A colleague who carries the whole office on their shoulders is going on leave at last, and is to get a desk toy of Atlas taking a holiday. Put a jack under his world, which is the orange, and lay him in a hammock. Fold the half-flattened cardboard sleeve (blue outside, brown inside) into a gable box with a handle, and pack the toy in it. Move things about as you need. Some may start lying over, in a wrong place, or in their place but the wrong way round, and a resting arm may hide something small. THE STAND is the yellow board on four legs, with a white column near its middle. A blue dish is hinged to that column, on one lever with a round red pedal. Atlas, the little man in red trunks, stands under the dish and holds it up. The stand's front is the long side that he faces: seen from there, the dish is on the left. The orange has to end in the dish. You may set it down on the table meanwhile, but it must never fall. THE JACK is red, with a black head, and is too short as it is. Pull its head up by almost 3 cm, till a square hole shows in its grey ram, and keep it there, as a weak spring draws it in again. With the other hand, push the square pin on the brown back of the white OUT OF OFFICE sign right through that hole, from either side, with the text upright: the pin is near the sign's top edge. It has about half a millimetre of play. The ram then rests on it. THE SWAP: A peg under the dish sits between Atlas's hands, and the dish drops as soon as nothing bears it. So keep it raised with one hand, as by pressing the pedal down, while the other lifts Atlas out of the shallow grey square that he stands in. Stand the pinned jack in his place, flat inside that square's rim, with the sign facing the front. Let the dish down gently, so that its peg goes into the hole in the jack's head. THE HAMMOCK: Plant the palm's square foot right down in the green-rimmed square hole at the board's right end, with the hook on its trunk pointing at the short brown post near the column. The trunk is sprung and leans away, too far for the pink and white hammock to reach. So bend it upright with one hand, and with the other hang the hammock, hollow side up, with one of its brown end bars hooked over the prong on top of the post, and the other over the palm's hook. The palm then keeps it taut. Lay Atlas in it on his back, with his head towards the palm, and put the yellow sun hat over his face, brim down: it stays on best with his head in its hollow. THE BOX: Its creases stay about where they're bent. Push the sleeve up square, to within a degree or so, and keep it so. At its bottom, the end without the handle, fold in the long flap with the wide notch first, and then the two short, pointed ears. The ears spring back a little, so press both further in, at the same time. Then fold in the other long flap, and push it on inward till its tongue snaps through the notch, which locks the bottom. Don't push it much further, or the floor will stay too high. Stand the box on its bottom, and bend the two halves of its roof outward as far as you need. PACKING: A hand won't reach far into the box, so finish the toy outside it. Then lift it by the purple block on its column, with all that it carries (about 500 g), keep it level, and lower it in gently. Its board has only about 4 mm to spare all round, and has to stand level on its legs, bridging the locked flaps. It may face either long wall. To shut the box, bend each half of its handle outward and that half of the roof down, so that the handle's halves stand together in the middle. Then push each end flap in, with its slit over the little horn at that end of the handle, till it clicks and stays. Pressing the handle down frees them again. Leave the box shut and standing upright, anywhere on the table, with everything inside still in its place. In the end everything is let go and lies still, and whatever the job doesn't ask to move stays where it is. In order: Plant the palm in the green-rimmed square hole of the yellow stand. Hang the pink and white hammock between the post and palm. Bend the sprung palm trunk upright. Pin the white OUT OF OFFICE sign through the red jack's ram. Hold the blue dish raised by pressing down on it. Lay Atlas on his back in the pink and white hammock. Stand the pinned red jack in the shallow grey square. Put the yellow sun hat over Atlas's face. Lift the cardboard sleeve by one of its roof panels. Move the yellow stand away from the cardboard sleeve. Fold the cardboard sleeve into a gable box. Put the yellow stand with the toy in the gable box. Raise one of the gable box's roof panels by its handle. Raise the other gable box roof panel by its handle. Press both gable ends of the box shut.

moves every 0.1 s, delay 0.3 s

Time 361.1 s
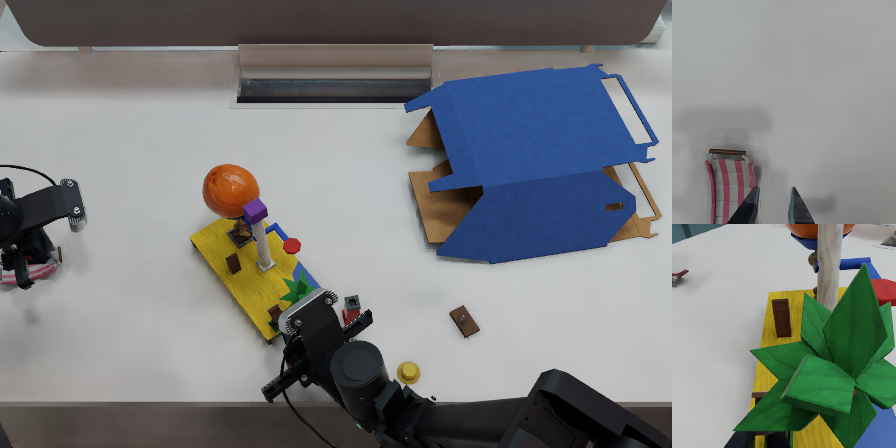C558 R478695334436529571576508565011 L393695357514598510536504407017

R501503500 L485508497495502507500
R501503500 L488508497496501505500
R501503500 L490509498496501505500
R501503501 L490507498497500504500
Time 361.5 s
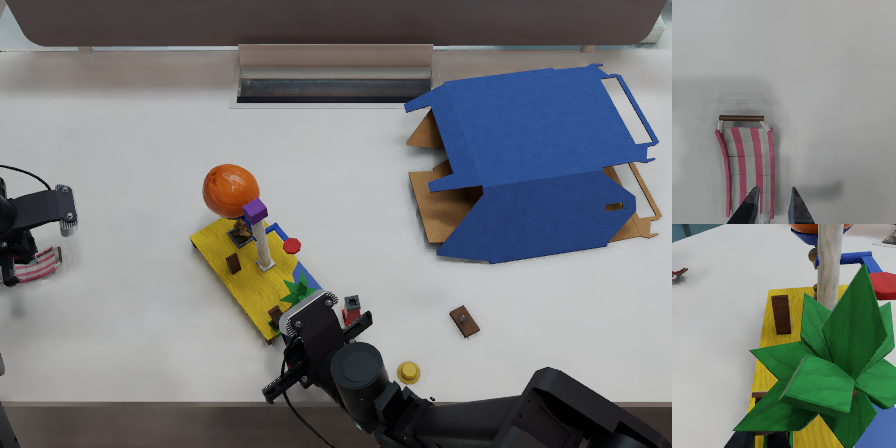C558 R478696334436529571576508565011 L386699359505600505533503406017

R501503501 L491505498498500504500
R501502501 L492505498498500504500
R501501501 L492505498497501504500
R501502500 L492506497497501503500
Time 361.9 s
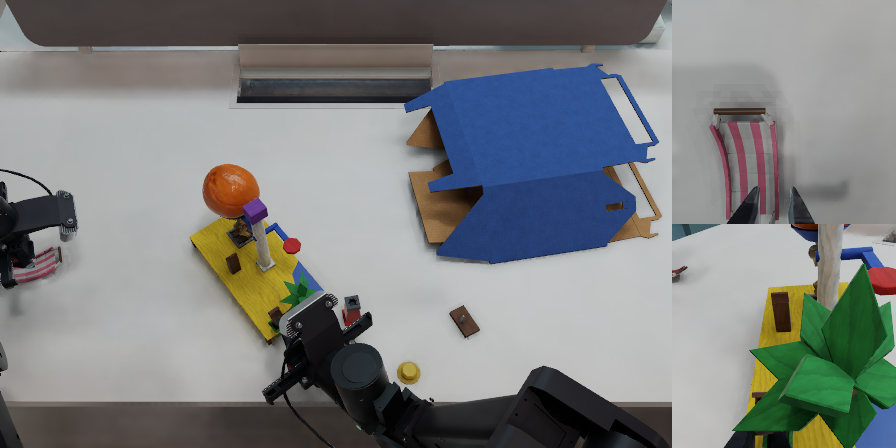C558 R478697334436529571576508565011 L383703359501600502531502405017

R501502500 L493504496497500503500
L495500496498500502500
L496499497
L497499497
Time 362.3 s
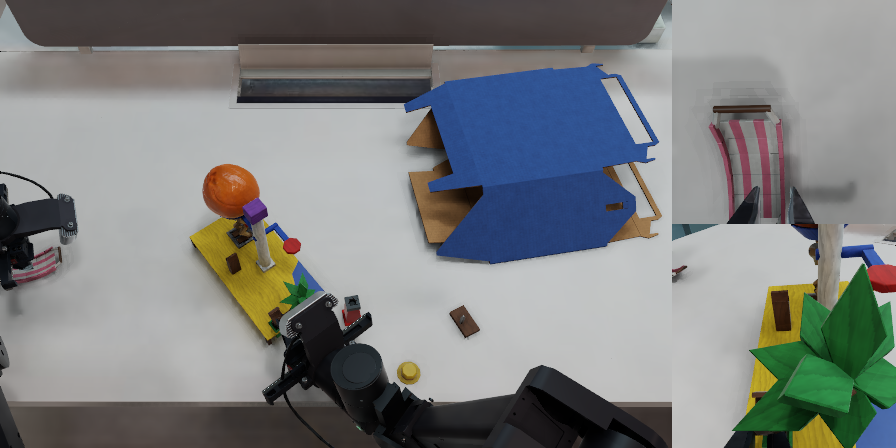C558 R478697334436529571576508565011 L381706359499600501530501405017

L497499496
L497499496
L497499496
L497499496
